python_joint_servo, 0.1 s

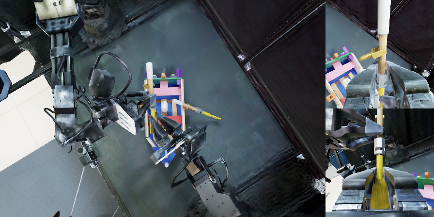R joints -5 -17 45 156 24 -131, -8 -18 296, -10 99 -12, 89 3 -45, 10. L joints -21 25 -32 63 115 -133, 11 33 345, 89 3 -45, 31 -77 56, 8. Camera -4 -55 863, 5 8 -100, 85 -52 0
right.servo_j([-0.079, -0.296, 0.779, 2.718, 0.412, -2.291])
right.gripper.move(0.010)
left.servo_j([-0.372, 0.436, -0.563, 1.106, 2.006, -2.325])
left.gripper.move(0.008)

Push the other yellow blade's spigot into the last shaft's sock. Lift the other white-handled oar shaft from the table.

right.servo_j([-0.089, -0.294, 0.758, 2.696, 0.406, -2.274])
right.gripper.move(0.000)
left.servo_j([-0.372, 0.434, -0.563, 1.103, 2.007, -2.325])
left.gripper.move(0.000)
